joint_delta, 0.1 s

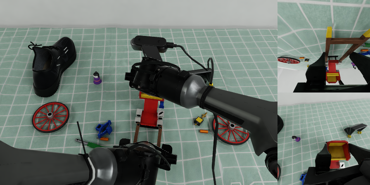R joints 47 121 -104 -40 56 75, 439 2 110, 64 -10 -76, -17 -99 -2, 72. L joints -62 101 -52 53 35 85, 253 29 42, 52 -8 -85, 16 99 0, 72. Camera 12 52 577, 63 -1 -77, -1 -100 1

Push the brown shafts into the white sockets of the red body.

R502501500501501498460 L506502498504497499459
